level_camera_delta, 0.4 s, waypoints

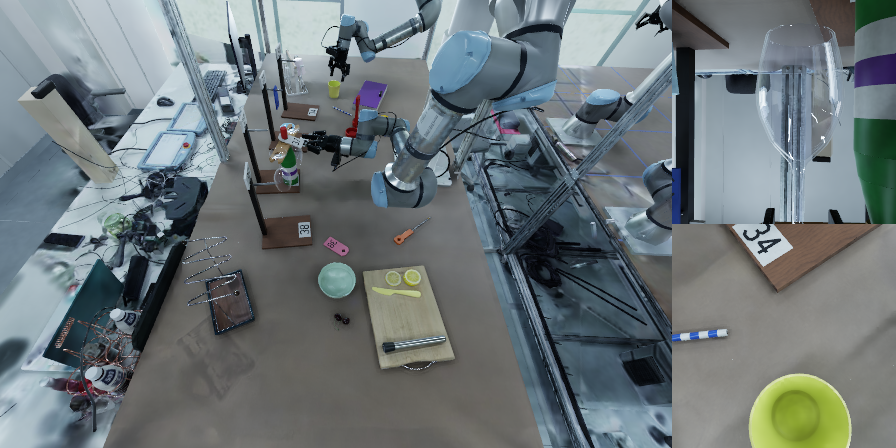R 24 892 1758, -18 97 -19, -73 0 69, 88. L -128 803 1052, -98 0 21, -21 0 -98, 39. Camera 996, 2 80 59, 100 -2 0

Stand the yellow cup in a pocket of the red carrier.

R486534486500500500500 L500500500500500500501
